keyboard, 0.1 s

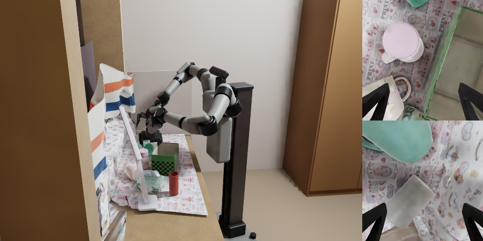R -250 769 1963, -42 91 3, -89 -41 -18, 89. L -177 759 1669, -10 89 44, 98 1 19, 82. Base. Camera 930, 0 34 94, 100 0 0

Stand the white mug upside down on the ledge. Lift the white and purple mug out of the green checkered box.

R> a6 w9 k1 e4 L> a7 f2 w6 k2 e1
